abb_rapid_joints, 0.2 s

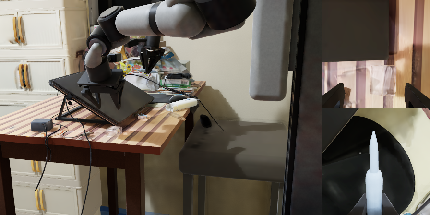R joints -65 61 -80 -97 53 44 -19, 408 -279 110, 16 13 -98, 71 -70 2, 11. L joints -6 63 -20 -129 -8 28 -72, 389 162 83, -3 -42 -91, -100 3 2, 52. Camera 31 1043 307, 23 -94 -24, -97 -24 -1
T_ROB_R: MoveAbsJ [-64.8,61.1,-80.5,-96.6,52.6,44.0,-19.4], vmax, fine, tool0;
T_ROB_R: g_MoveTo 11.0;
T_ROB_L: MoveAbsJ [-5.8,63.0,-19.8,-128.9,-8.0,28.5,-71.7], vmax, fine, tool0;
T_ROB_L: g_MoveTo 52.2;

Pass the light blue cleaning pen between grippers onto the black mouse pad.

T_ROB_R: MoveAbsJ [-65.3,49.5,-80.8,-90.4,49.6,57.8,-13.9], vmax, fine, tool0;
T_ROB_R: g_MoveTo 0.0;
T_ROB_L: MoveAbsJ [-4.3,64.4,-22.6,-128.5,-14.4,27.8,-69.4], vmax, fine, tool0;
T_ROB_L: g_MoveTo 52.9;
